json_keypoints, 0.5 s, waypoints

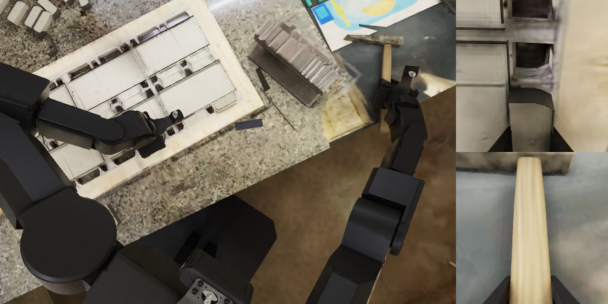R 720 -165 -8, 69 37 -62, 48 -88 1, 26. L 198 295 33, 1 1 -100, -44 -90 -1, 24. Camera 207 55 864, 9 6 -99, 56 -83 0
{"right": {"points": [636.7, -209.1, 65.9, 708.9, -144.2, -8.3, 730.9, -184.8, -8.0]}, "left": {"points": [197.4, 294.1, 152.6, 188.3, 275.4, 32.3, 207.8, 314.8, 32.8]}}

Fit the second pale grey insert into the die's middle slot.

{"right": {"points": [636.1, -211.3, 64.3, 714.3, -157.8, -10.1, 723.8, -175.4, -10.0]}, "left": {"points": [197.3, 293.8, 158.7, 191.0, 282.7, 38.6, 203.0, 306.8, 38.8]}}
